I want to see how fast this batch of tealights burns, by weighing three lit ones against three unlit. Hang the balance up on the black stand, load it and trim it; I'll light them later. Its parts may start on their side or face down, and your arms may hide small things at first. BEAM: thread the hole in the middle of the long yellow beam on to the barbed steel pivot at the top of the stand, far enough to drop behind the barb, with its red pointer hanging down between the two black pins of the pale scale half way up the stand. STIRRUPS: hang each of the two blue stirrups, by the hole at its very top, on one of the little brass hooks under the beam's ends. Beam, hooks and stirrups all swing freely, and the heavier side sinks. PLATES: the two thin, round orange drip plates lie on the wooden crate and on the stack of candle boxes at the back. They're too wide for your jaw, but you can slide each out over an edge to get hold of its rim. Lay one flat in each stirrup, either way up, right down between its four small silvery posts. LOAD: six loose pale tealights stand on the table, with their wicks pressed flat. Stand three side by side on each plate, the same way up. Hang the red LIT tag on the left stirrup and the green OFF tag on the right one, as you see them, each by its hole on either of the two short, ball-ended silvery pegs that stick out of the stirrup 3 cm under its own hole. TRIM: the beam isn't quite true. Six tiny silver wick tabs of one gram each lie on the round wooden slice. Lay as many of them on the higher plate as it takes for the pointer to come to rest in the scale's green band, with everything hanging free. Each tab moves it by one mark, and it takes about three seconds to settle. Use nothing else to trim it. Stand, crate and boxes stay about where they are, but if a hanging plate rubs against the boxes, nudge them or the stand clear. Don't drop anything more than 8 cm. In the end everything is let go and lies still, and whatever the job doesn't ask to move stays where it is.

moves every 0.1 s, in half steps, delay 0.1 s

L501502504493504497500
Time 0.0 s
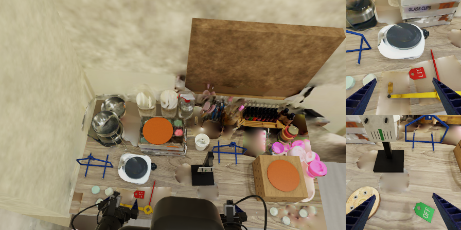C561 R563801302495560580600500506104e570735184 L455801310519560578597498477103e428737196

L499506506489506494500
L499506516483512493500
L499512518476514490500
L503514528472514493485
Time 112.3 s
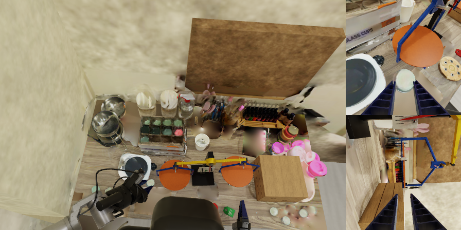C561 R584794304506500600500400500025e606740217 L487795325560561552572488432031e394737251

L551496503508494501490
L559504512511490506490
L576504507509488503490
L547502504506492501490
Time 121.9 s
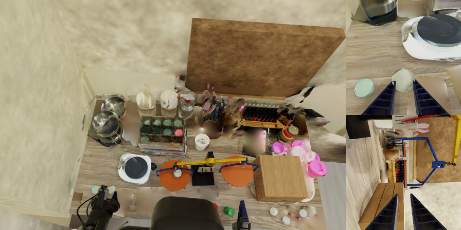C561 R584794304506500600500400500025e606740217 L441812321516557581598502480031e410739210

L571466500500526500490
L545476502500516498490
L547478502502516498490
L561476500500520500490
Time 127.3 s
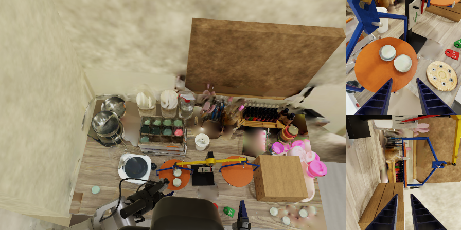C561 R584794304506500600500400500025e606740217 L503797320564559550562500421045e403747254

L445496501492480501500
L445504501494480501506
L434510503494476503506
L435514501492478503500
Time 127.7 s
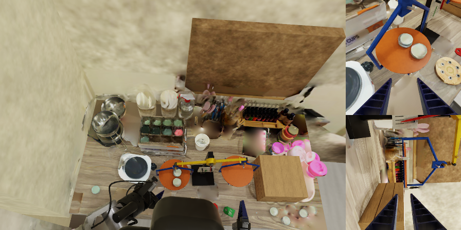C561 R584794304506500600500400500025e606740217 L491798320554562556574497433050e399744245

L437514501494478501505
L431518500494474501500e500490443
L433520498494476503500e505492446
L435520497494476501505
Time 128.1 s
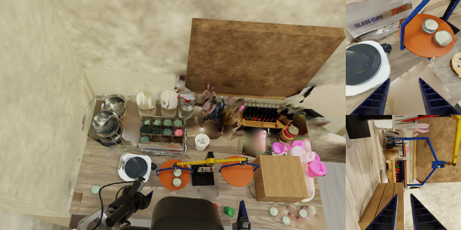C561 R584794304506500600500400500025e606740217 L477801320544566561584495446054e398742236

L431520498492474501505
L435522497492474501500
L433520498494476503500
L428520496492474503500
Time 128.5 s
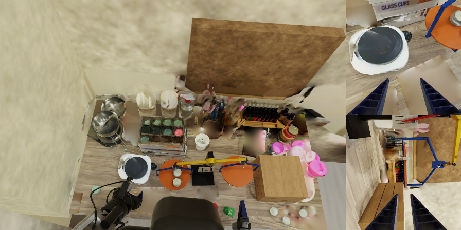C561 R584794304506500600500400500025e606740217 L464805320532569565592494461058e399740228

L433518500492476503500
L433516500492476503500
L427516501492474503500
L433516500494476503500
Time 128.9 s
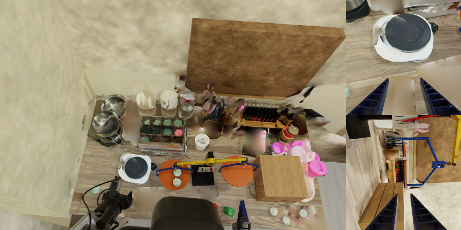C561 R584794304506500600500400500025e606740217 L450809320519573566597494478058e400739224

L433516500492476503500
L429516498492474503500
L433512501494476503500e512504488
L433514500492476503500
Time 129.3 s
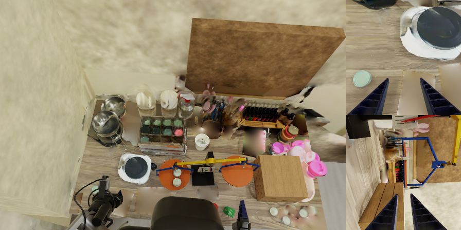C561 R584794304506500600500400500025e606740217 L437812320507576564600495495058e401738222

L433512500492474503500
L437510501492476503500
L466506502496488503500
L472502505498488502500
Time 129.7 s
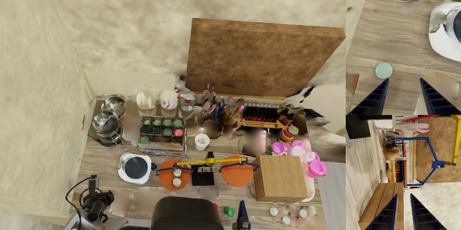C561 R584794304506500600500400500025e606740217 L426814320496579561599498510058e402740221

L470504503496484501500
L468502504496486503500
L474502504496488503500
L478502504498490500500
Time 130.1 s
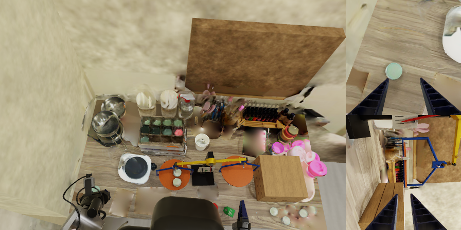C561 R584794304506500600500400500025e606740217 L420815320489581557598499519058e403741222

L485500505500494500500
L486500500498494500500
L486500500498492500500
L486500502498492500500
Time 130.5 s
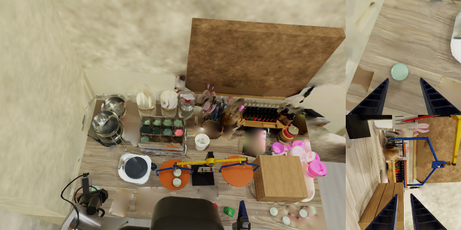C561 R584794304506500600500400500025e606740217 L418815320487582556597500523058e403742223

L486500502498494500500
L489500504498494502500
L492500501
hold
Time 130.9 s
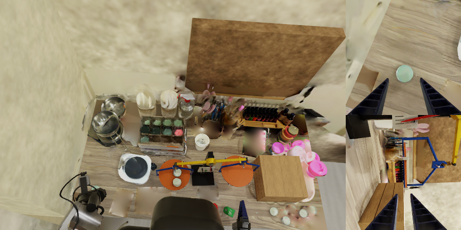C561 R584794304506500600500400500025e606740217 L415815321484582555596501527058e403742224

hold
hold
L500516502
L499528506
L501522506
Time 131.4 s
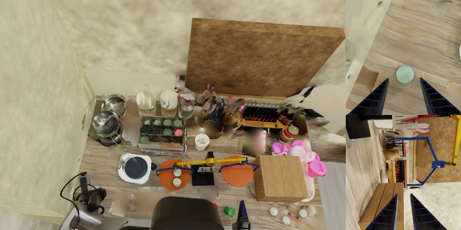C561 R584794304506500600500400500025e606740217 L415818321484582554596501527058e404743225

L499518506
L499518508
L499520504
L501516504
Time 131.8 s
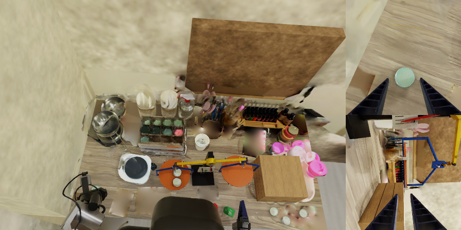C561 R584794304506500600500400500025e606740217 L415821323484582554596501528058e405745226

L500510502
L501508504
L501510504
L500512502
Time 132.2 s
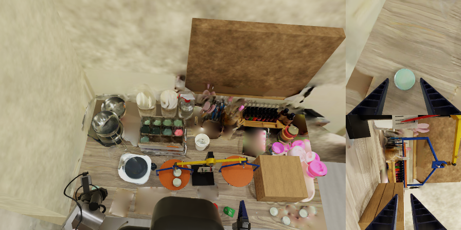C561 R584794304506500600500400500025e606740217 L415823323484582554596501528058e406746227

L500512502
L500506502500500500466
L500502502502502500466
L500500502502502500478
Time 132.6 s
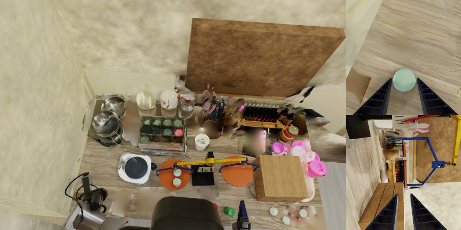C561 R584794304506500600500400500025e606740217 L415825324484582555596500527032e406747227

L498500498500500500493
L498500498498500500493
L498500498500500500493
hold
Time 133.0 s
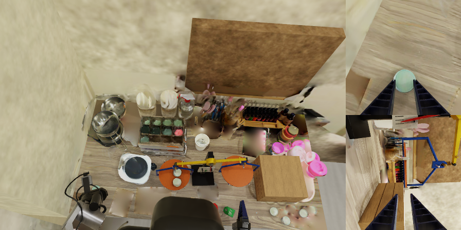C561 R584794304506500600500400500025e606740217 L415825324485582555596500527032e406746227

hold
hold
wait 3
L502478500
L502456502
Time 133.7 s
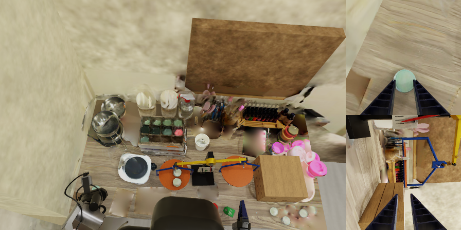C561 R584794304506500600500400500025e606740217 L415824323484582555596501527032e405745227

L520434521508510490490
L532426533515518481490
L545422539514522477490
L557422539510524476490
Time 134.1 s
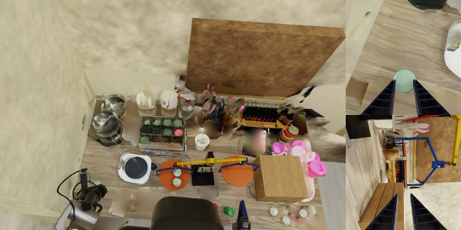C561 R584794304506500600500400500025e606740217 L421810328500579561598487517032e398738228

L567418535502524477504
L570416530496522478500
L577414525491520481490
L578416519487520484490
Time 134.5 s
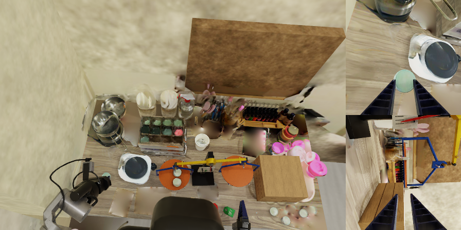C561 R584794304506500600500400500025e606740217 L436794333522580556596471503032e389729239

L581416512485518486504
L580418506484514489500e493484587
L583418500482514489490e502488593
L584418495480514489490
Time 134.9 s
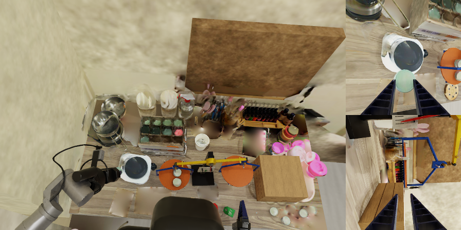C561 R584794304506500600500400500025e606740217 L453778333536584542592462498032e387724256

L585424489481512493504
L587428485481512495500
L590434478481510497490
L591436476481508497490
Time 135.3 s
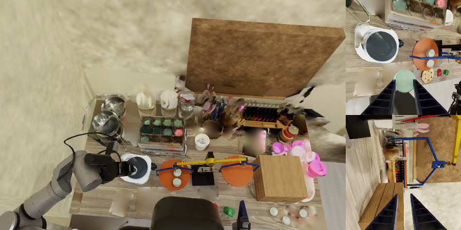C561 R584794304506500600500400500025e606740217 L470764330541587526590457499032e391721276

L581452474486508498504
L569466478490506502500
L565476477489504504490
L542484487494504503490
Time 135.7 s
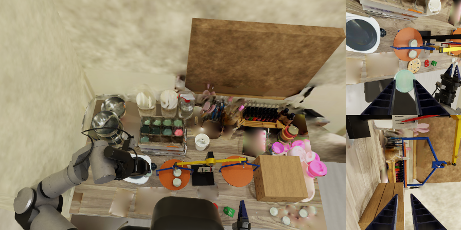C561 R584794304506500600500400500025e606740217 L485756324542589515591457501032e401719293

L542494485497502505504e529474540
L555502478493498509500e543470551
L567500474495500509490
L542500485497502507490
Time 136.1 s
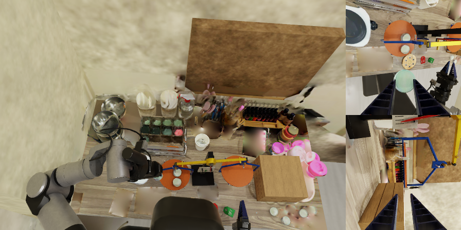C561 R584794304506500600500400500025e606740217 L496756320538592512592461503032e411716302

L534518488502500512504
L543536489505496517500e562476542
L555542480505500519490e575468544
L535552494512498524490
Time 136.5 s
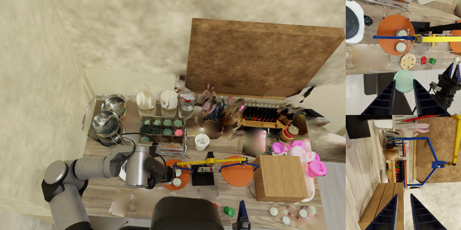C561 R584794304506500600500400500025e606740217 L505761318528595515595471504032e423714310

L522564498517496527504
L510550496512498520500
L500548502514500520490e543476515
L492560514522496523490e549474516
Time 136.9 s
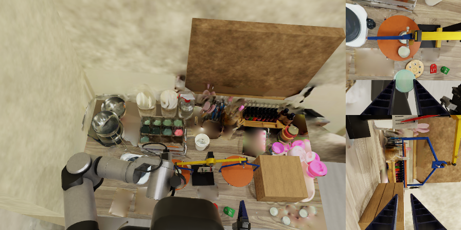C561 R584794304506500600500400500025e606740217 L508772319513596526599485505032e436714314

L493546507517500517490
L485546507517500513490
L481556518525498514490e533500502
L480552503517500513490e533490504
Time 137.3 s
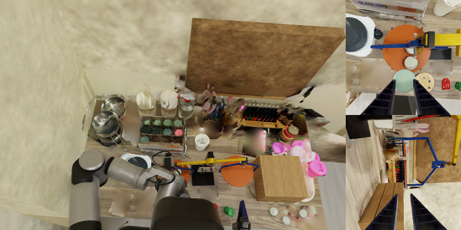C561 R584794304506500600500400500025e606740217 L506784321502591540600495506032e443712315

L479548510520500511490
L477556520528498507490
L479548506517500507504
L481536518509500505500e513494502
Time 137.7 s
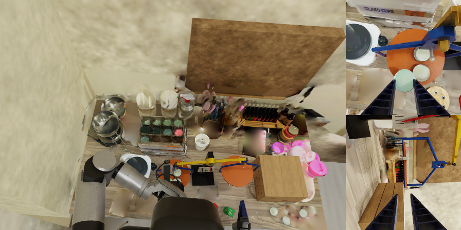C561 R584794304506500600500400500025e606740217 L502793323497584554600500506032e448714315

L487528533509498503490e507484505
L487518533509498503490
L494512525502500502504
L498508525
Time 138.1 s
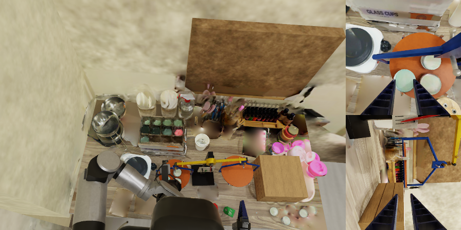C561 R584794304506500600500400500025e606740217 L501797329497582557600500506032e448714315

L494506525500498502490
L496504521
L497504517e501486504
L498502511500500500504e501486504
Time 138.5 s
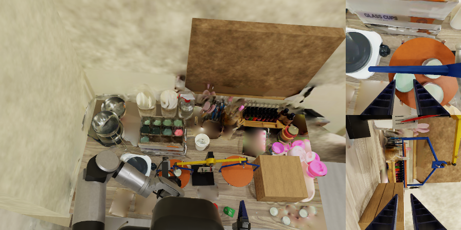C561 R584794304506500600500400500025e606740217 L500799333496582557600500507032e448713316

L497504509502500500490
L497508509500500500493
L497510509500500500493
L495510509500500500493
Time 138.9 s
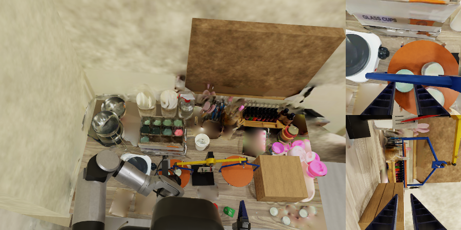C561 R584794304506500600500400500025e606740217 L501800335496582557600500507032e448712316

L495506505500500502515
L496502503500500502515
L498500500500500500511
hold
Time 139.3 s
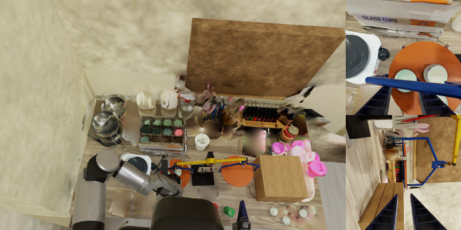C561 R584794304506500600500400500025e606740217 L500801335496582557600500507045e448712316

hold
hold
hold
hold
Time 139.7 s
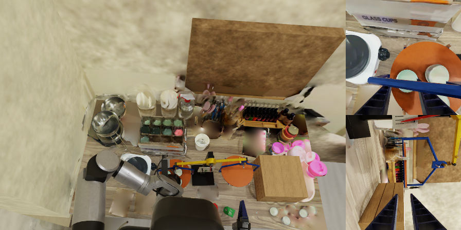C561 R584794304506500600500400500025e606740217 L500801335496582557600500507045e448712316

hold
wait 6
R510502496499502506500 L502490479
R517506493500504514500 L503482459
R530512489502508524500 L495476446498500500500
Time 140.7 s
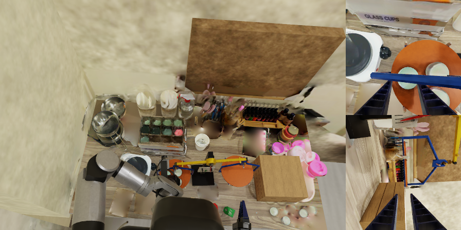C561 R586795304507500600505400500025e606740216 L500799331496582557600500507045e447712316

R540516485501512530500 L484472446494500501500
R536516486501512526508 L461480472492500499500
R530512489502510522508 L441488498491500497500
R530512489502508522505 L426492509489498498500
